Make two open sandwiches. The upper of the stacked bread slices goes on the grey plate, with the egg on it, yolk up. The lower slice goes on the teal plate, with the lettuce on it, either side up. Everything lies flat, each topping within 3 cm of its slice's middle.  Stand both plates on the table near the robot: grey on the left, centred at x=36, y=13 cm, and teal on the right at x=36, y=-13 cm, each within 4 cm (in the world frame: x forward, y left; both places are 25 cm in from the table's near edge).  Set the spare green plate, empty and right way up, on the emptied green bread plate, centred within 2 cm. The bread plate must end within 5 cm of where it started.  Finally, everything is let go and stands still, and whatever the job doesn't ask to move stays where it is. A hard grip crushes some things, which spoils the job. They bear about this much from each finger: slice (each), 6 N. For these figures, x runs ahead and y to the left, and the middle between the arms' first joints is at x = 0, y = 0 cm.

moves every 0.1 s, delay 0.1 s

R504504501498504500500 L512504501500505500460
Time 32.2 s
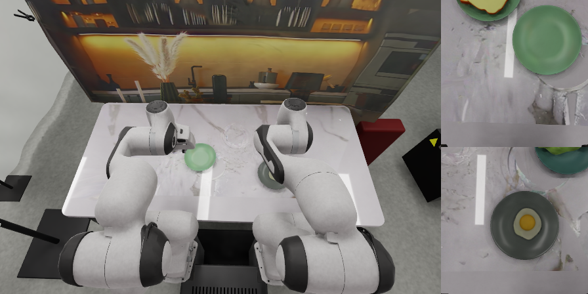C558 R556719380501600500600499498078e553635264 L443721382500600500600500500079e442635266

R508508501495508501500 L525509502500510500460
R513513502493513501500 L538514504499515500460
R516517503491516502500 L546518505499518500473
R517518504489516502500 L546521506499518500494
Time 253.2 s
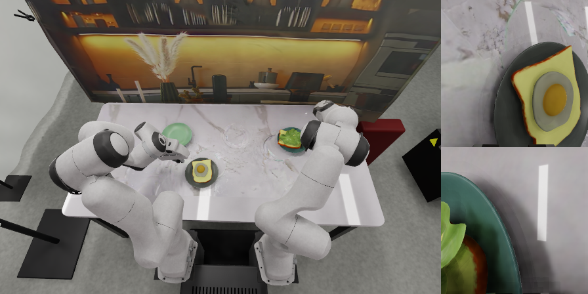C558 R616792441446584502584554497006e591675361 L441774398551585485582447476017e406643328

R499489500500499510495
R500488501500499513495
R501487502501498514495
R502488503501498515496
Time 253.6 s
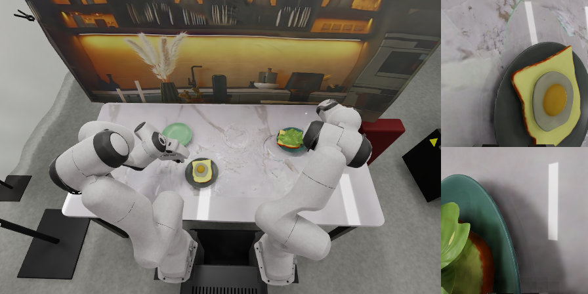C558 R614789440439579502579561496004e593674360 L441774398551585485582447476017e406643328

R503490505502498515496
R503490506502498516497
R503489506502498517497
R503482507501498518497
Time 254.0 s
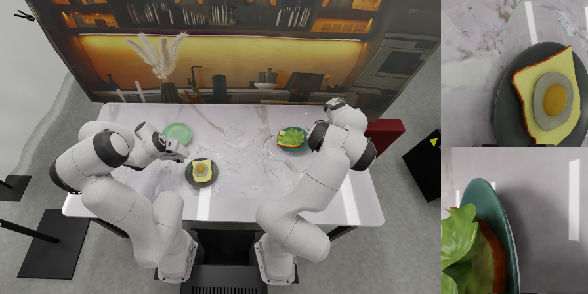C558 R614784439429570502570571496003e596675358 L441774398551585485582447476017e406643328

R503474507502498519497
R492477498502497515497
R481483489501496511497
R474490484501495508497
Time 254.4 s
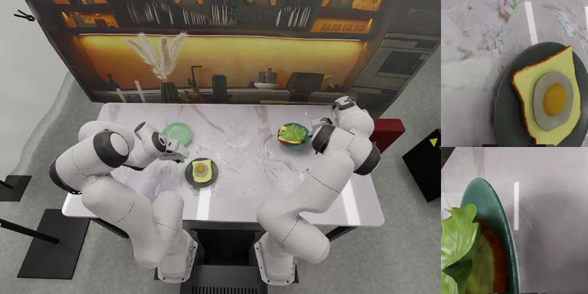C558 R613777439419559502559581498003e600677356 L441774398551585485582447476017e406643328

R466493477501495505497
R462493471501494503497
R462493469501495501497
R461494467501495500497
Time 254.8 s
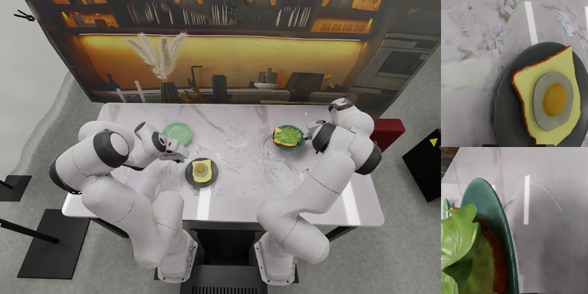C558 R604777433416554498554584500003e598673355 L441774398551585485582447476017e406643328

R459494467501495499497
R461495467502495499497
R461495467502495499497
R461495467502496499497
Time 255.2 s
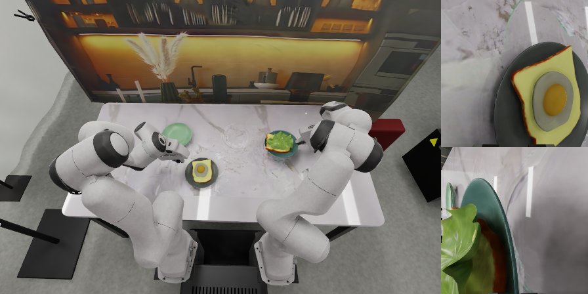C558 R592776425416554493554584502003e594665353 L441774398551585485582447476017e406643328

R462496468502496499497
R462496468502496499497
R462496467502495498497
R463496469502495498497
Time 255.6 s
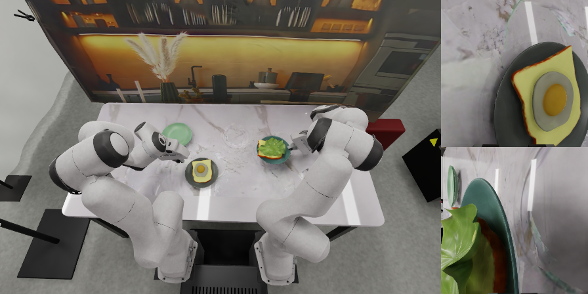C558 R581776416416554490554584504003e589658350 L441774398551585485582447476017e406643328

R463496469502495498497
R462495469502495499497
R464496470502496499497
R464496470503496499497
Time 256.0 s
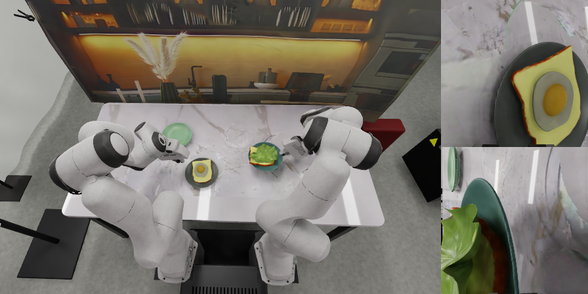C558 R569776407417554485554584507003e584652347 L441774398551585485582447476017e406643328

R463496470503496499497
R469496474503496499497
R471496476502496499497
R472496478502496499497
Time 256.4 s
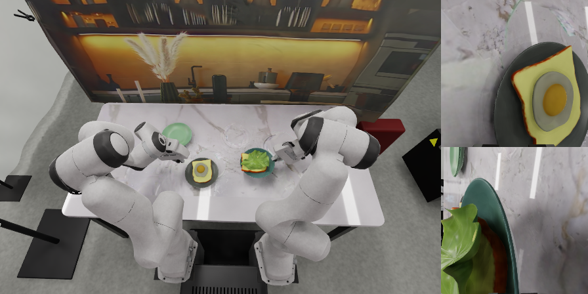C558 R558776399418554482554584509003e579648344 L441774398551585485582447476017e406643328

R477497482503497499497
R481497486503497499497
R489504492504498496497
R495511497504499492497
